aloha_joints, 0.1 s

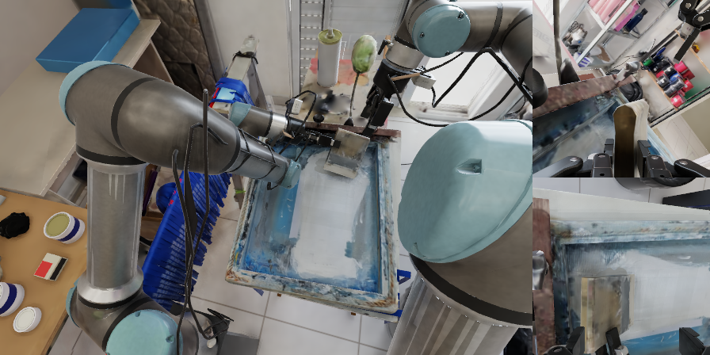R joints 92 -59 72 -85 -74 -93, 610 -56 176, -31 27 -91, -95 -8 30, 88. L joints 73 -48 109 -194 -140 175, 612 19 88, 19 -86 -47, -62 -47 62, 25. Camera 75 0 752, 48 24 -84, 25 -96 -13
[1.278, -0.842, 1.911, -3.384, -2.446, 3.062, 0.29, 1.605, -1.030, 1.252, -1.476, -1.294, -1.618, 1.00]

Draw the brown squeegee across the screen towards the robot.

[1.248, -0.866, 1.978, -3.516, -2.392, 3.231, 0.00, 1.605, -1.030, 1.252, -1.476, -1.294, -1.618, 1.00]
